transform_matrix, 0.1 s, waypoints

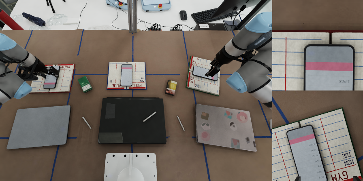R 566 -450 113, 1 0 -100, -85 53 0, 87. L 571 526 21, -1 0 -100, -2 100 0, 76. Camera 226 -17 691, 35 -1 -94, -1 -100 1
right matrix: -0.532 -0.847 0.006 0.566 -0.847 0.532 0.002 -0.450 -0.005 -0.004 -1.000 0.113; gripper: 0.087
left matrix: -1.000 -0.022 -0.010 0.571 -0.022 1.000 0.000 0.526 0.010 0.000 -1.000 0.021; gripper: 0.076

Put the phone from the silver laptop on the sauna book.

right matrix: -0.539 -0.842 0.005 0.560 -0.842 0.539 0.001 -0.442 -0.003 -0.004 -1.000 0.112; gripper: 0.047
left matrix: -1.000 -0.025 -0.008 0.572 -0.025 1.000 -0.002 0.526 0.008 -0.002 -1.000 0.021; gripper: 0.088
